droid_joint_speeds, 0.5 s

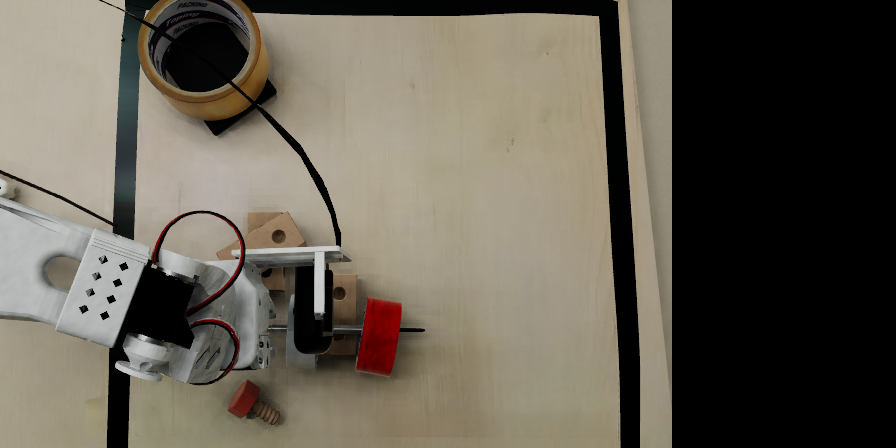R joints 19 11 8 58 -68, 232 -84 44, 24 -8 -97, -1 100 -8, 19. Camera 286 -73 549, -1 14 -99, 100 1 -1

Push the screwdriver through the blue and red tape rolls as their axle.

[0.06, 0.14, -0.91, 0.76, -0.18, 0.91]
